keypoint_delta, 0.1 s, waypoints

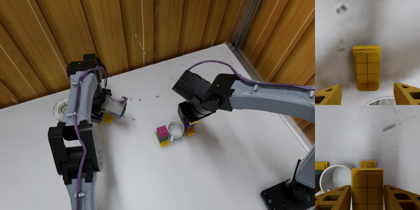R 108 698 396, -16 93 34, 92 1 40, 31. L -203 758 430, 0 100 0, -25 0 -97, 50. Camera 803, 0 85 52, 100 0 0

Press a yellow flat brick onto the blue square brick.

R499507501526501510469501486 L500500501502500504499500495
